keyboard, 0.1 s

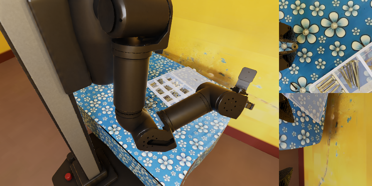R 450 577 561, 51 59 63, 79 -3 -62, 92. L 4 680 879, 0 100 0, -7 0 -100, 15. Camera 697, 0 69 72, 100 0 0

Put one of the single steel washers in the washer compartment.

L> d1 r10 s2 x7
